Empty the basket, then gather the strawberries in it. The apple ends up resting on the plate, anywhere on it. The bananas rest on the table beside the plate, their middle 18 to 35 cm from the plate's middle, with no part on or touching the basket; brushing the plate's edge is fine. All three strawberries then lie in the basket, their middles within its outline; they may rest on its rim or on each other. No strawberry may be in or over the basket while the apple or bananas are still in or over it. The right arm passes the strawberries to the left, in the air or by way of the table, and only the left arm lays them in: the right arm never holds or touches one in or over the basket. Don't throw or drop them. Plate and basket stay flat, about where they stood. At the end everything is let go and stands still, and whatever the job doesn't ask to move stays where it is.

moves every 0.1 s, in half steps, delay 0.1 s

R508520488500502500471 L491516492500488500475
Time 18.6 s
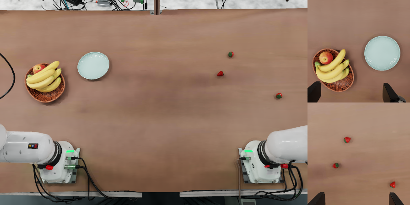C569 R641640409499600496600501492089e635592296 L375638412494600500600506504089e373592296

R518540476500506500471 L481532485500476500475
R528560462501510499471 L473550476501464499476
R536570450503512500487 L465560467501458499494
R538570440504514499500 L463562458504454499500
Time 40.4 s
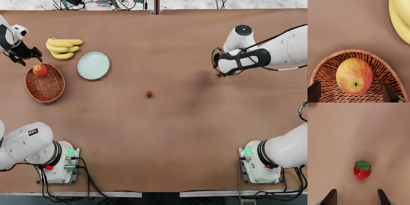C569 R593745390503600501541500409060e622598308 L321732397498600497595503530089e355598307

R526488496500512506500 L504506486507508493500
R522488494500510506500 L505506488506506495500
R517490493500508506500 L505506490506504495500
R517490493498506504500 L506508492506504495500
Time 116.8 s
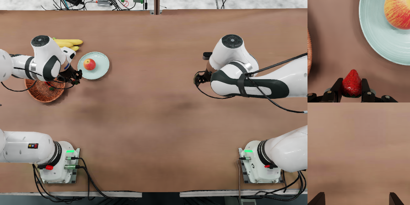C569 R565721355500600500600500501090e627589276 L382739370499600500596501529030e374590288

L409498539500498497490
L406498541499498499490
L405502544497498497490
L404506543
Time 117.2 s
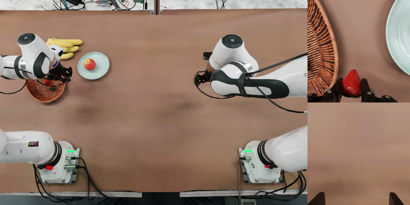C569 R565721355500600500600500501090e627589276 L369737374499600502594500533030e371590288

L404512543495500497490
L403514541495498497490
L403516541493498498490
L403516541493498498490
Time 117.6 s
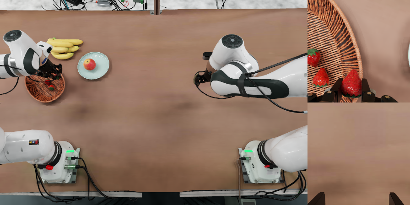C569 R565721355500600500600500501090e627589276 L355737378499600503593500536030e368591291

L403514541493500498490
L401516542495500497490
L400518541493500495490
L401528540493498495490
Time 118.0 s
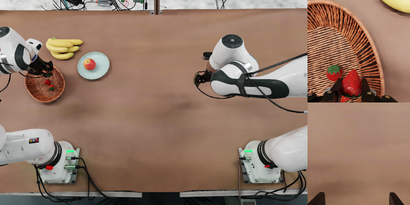C569 R565721355500600500600500501090e627589276 L341736382498600503592500539030e365592295

L410536537493498495490
L436538533495500494490
L456548529495500494490
L472554525496502493490
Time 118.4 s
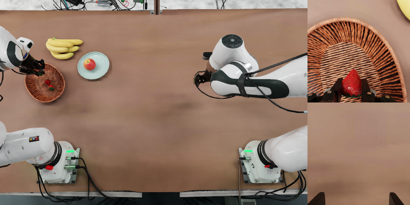C569 R565721355500600500600500501090e627589276 L329739385497600502591502542030e362594301

L476554524496502493490
L477552523498502494490
L479544521
L483540520499504496490
